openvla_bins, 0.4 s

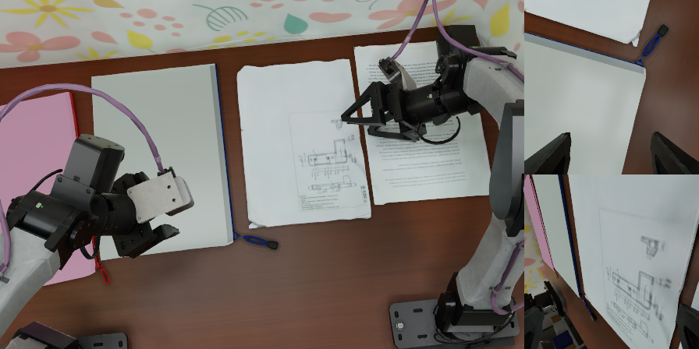R 168 -85 1002, -81 22 55, 58 17 79, 90. L -147 62 908, 51 7 86, 38 87 -30, 53. Camera 1018, 0 -25 -97

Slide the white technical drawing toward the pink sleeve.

128 127 128 129 128 128 255 156 137 146 132 140 163 130
